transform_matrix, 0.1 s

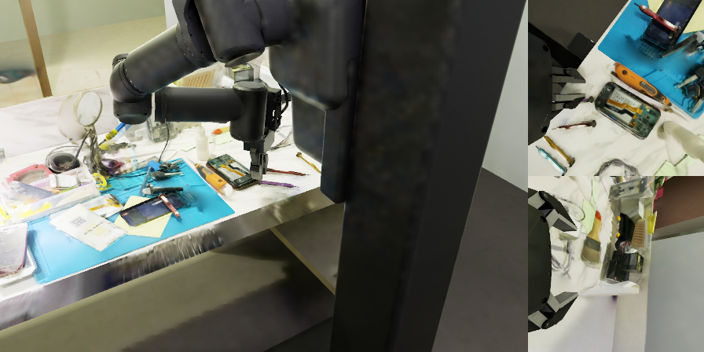R 457 -219 109, 80 13 -59, 17 -99 0, 107. L 215 39 58, 0 1 -100, 61 -79 0, 21. Camera -776 635 807, 71 -44 -55, -52 -85 0
right matrix: 0.579 0.165 0.798 0.457 0.100 -0.986 0.132 -0.219 0.809 0.004 -0.587 0.109; gripper: 0.107
left matrix: 0.794 0.608 0.004 0.215 0.608 -0.794 0.008 0.039 0.008 -0.003 -1.000 0.058; gripper: 0.021

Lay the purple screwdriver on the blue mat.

left matrix: 0.690 0.724 0.003 0.208 0.724 -0.690 0.001 -0.007 0.003 0.002 -1.000 0.053
